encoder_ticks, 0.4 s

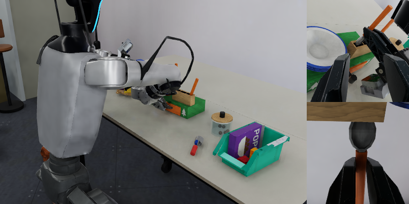R joints -90 -23 113 5 -105 41 85, 379 -6 127, 100 2 4, -2 100 0, 9. L joints -27 38 16 -26 -81 63 5, 314 87 160, 69 -69 -22, -54 -69 47, 33. Camera -430 -789 526, 61 68 -40, 75 -67 0
1024,1787,3331,2103,857,2517,3013,9,1746,2479,2231,1753,1123,2768,2107,33

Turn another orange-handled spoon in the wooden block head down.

1011,1802,3356,2109,948,2483,2971,0,1746,2479,2231,1753,1123,2768,2107,33
